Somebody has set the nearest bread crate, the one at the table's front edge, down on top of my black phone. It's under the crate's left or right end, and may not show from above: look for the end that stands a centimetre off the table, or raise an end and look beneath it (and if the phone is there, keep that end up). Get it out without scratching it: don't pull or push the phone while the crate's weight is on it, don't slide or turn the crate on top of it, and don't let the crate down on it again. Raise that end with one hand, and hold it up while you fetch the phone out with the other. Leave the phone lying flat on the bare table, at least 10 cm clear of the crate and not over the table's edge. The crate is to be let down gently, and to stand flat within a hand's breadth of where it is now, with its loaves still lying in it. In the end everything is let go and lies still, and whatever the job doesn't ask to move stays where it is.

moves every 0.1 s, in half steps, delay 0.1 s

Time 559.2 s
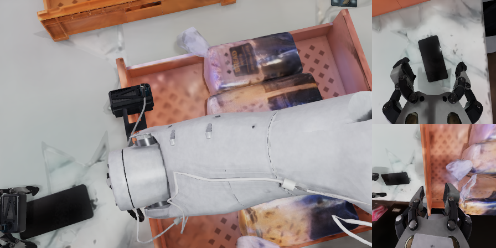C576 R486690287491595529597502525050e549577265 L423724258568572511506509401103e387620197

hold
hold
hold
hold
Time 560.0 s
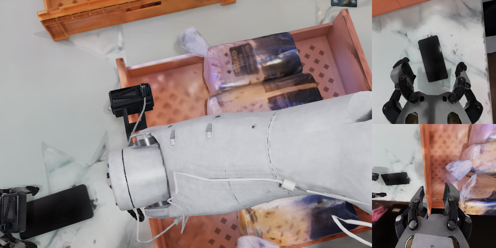C576 R486690287491595529597501525050e549577265 L423724258568572511506509401103e387620197

done
